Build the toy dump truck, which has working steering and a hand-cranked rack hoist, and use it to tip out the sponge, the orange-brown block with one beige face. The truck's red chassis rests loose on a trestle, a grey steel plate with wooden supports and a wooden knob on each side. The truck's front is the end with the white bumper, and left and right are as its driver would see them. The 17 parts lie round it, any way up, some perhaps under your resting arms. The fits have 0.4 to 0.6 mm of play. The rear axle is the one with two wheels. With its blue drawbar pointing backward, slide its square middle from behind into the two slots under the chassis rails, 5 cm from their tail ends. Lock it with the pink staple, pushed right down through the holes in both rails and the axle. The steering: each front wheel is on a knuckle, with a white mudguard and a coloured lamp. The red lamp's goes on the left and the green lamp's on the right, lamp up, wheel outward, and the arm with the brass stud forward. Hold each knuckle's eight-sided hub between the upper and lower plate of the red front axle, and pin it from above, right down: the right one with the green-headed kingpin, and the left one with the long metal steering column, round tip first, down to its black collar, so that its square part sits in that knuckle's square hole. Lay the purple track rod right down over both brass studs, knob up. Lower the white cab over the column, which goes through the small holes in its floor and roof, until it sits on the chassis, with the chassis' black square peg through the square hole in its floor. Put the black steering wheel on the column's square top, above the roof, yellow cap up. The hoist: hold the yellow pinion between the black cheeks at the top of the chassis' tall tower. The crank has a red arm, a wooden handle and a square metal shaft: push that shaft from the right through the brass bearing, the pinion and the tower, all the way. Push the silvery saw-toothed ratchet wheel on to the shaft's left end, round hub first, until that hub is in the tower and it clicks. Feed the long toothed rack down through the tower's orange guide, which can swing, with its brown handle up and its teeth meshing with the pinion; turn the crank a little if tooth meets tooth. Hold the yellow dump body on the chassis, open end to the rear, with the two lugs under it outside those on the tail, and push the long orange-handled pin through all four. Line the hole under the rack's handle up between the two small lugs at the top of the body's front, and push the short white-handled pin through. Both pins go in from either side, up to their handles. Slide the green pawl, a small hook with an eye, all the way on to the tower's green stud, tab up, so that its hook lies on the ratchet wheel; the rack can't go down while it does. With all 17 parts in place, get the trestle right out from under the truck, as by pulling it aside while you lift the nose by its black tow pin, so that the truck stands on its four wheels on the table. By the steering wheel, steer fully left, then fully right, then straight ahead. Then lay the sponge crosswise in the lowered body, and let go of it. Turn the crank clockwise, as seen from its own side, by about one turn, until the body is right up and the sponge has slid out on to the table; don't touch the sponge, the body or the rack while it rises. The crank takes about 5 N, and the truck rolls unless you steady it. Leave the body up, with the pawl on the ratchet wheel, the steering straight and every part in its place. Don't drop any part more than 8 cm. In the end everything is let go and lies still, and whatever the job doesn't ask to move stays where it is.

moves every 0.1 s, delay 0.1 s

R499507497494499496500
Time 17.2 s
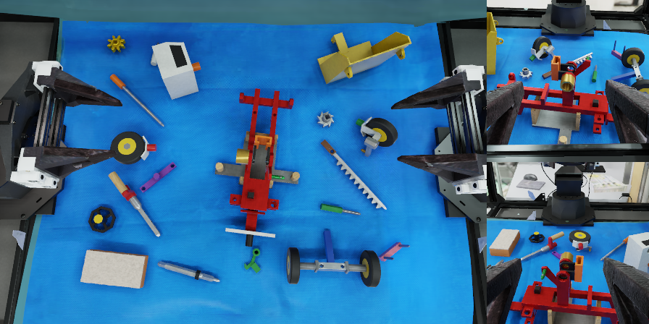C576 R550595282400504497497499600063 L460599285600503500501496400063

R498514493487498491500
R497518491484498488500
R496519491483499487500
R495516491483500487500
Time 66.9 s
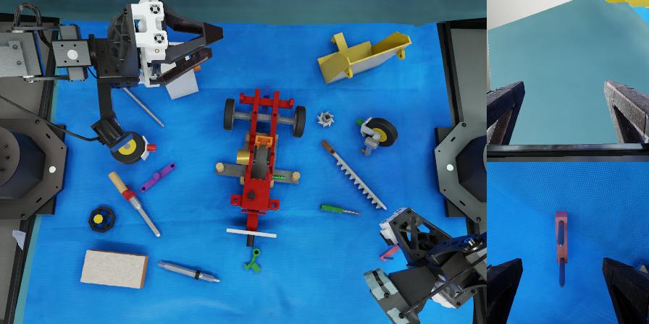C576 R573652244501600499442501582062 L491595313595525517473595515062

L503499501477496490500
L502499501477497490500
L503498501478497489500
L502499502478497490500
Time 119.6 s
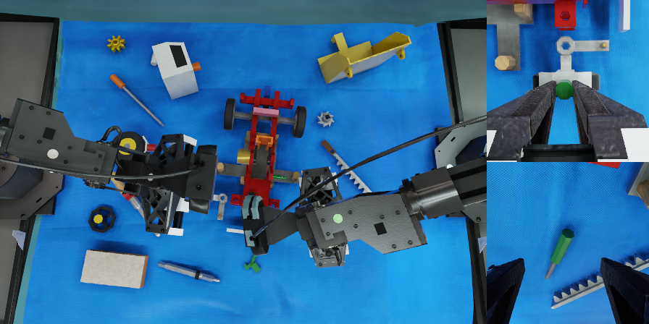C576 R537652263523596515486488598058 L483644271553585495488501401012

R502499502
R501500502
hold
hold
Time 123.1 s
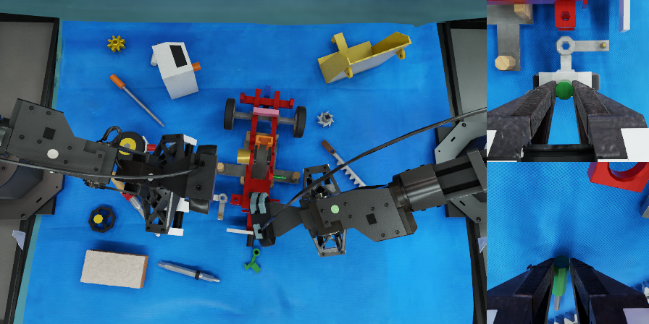C576 R540663266523597513483491598011 L483644271553585495488501401012

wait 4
R500487498
R501474495
R494460495502502506490
R487451494504503512490
R482453495507505517490
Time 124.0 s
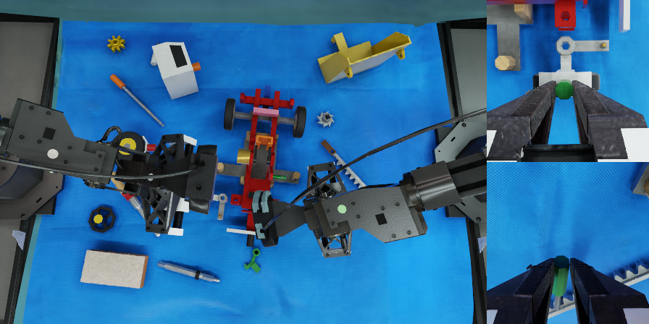C576 R541656266522596515485488598011 L483644271553585495488501401012

R479457497510506519490
R478463498511507519490
R477465499511508520490
R477467499510509520490
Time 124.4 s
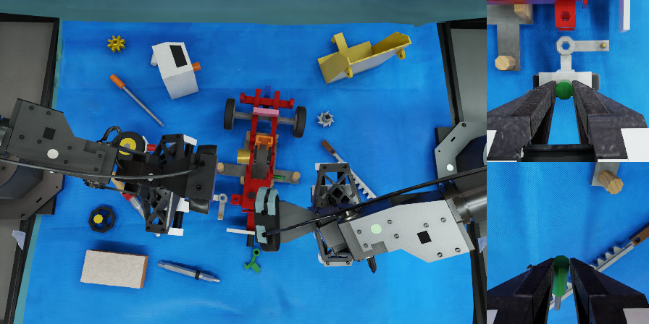C576 R536644265506596526497474597011 L483644271553585495488501401012

R477469499510509520490
R476471499510509520490
R476473499510510520490
R477475499509510520490
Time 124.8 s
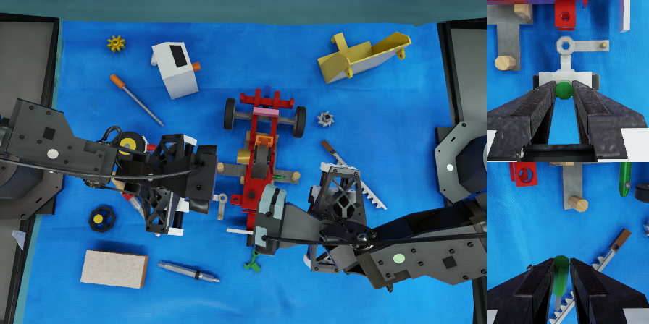C576 R529637266490591539516462591011 L483644271553585495488501401012

R477478499509509520490
R477480499509509520490
R477482499509509520490
R477483499508508521490
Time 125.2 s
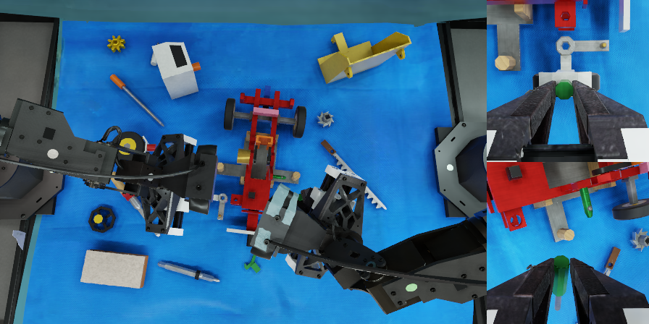C576 R522631267476582551536459583011 L483644271553585495488501401012

R478482499507508521490
R478482498506507521490
R477481498506507522490
R477482498506506523490
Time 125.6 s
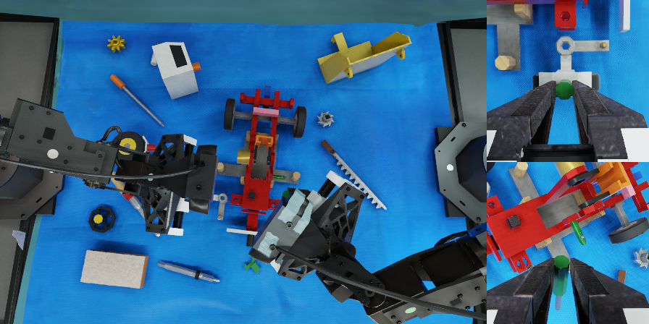C576 R516627268464571561555463575011 L483644271553585495488501401012

R478482498506506523490
R478484498505505523490
R477485499505505523490
R476488498505504523490
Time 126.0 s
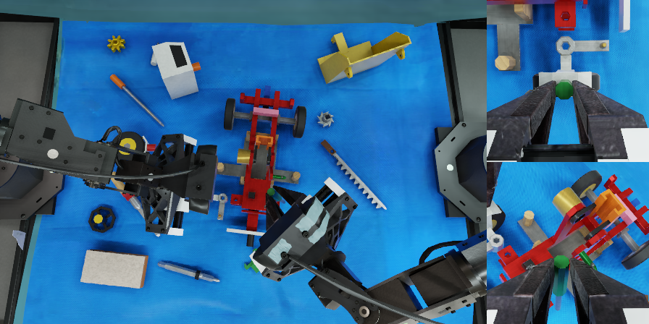C576 R509624268453556569569475568011 L483644271553585495488501401012

R476490498505503523490
R476495498505502524490
R477498498505501523490
R483497498504500516490
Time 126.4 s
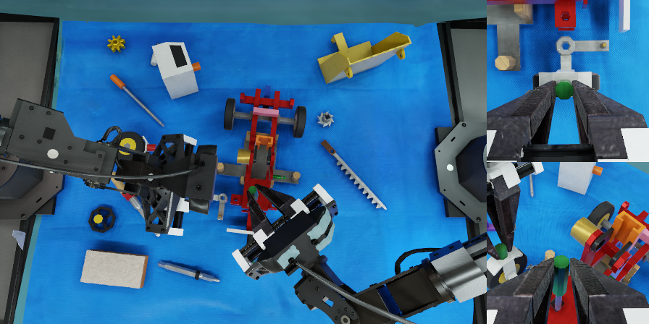C576 R502624269445539574577491563011 L483644271553585495488501401012

R487499498503499510490
R490501498502500507490
R491501499502500507490
R492500499501500506490
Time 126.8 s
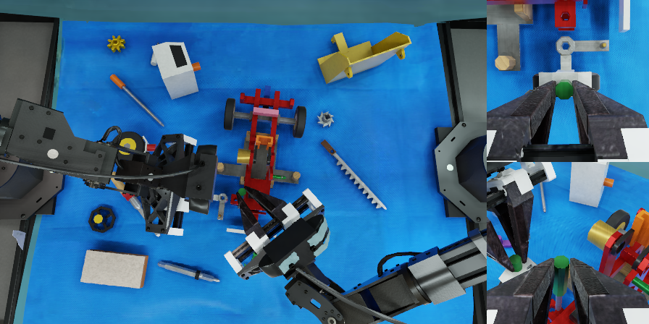C576 R499627269441530575578497563011 L483644271553585495488501401012

R493500499501499506490
R495500500501500505490
R496501500501500503490
R497501500
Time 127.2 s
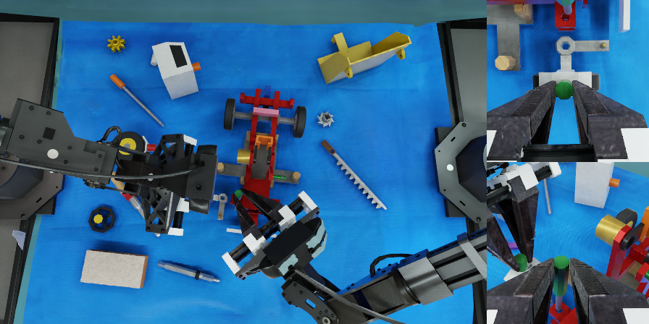C576 R498629268440528575578499563011 L483644271553585495488501401012

R497497500
R497495500
R497494500
R498494500
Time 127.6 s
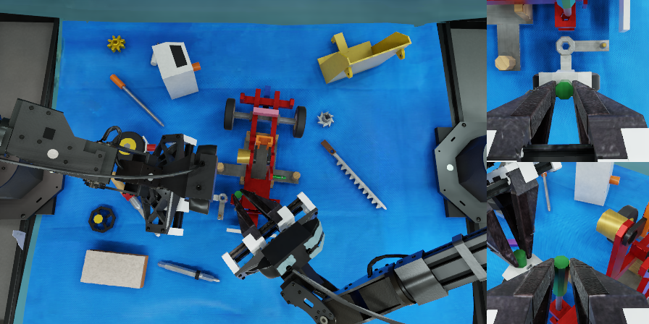C576 R498630268440527575578499563011 L483644271553585495488501401012

R497493500
R497493500
R498494500
R498495500
R499497500
R499497501
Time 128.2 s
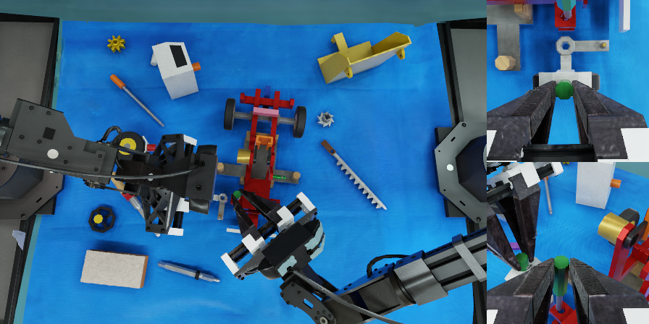C576 R497629268439526575578500563011 L483644271553585495488501401012

R499498501
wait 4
L502500500500500501490
L504499501
L506500500
L507501500
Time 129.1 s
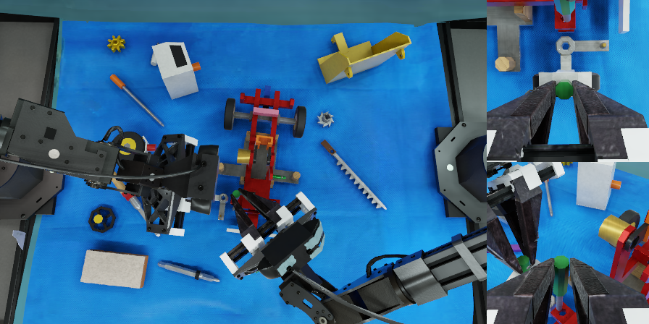C576 R497629268439526575578500563011 L484644270552585495488501401012

L507501500
L508500500
L505500501
L503499501
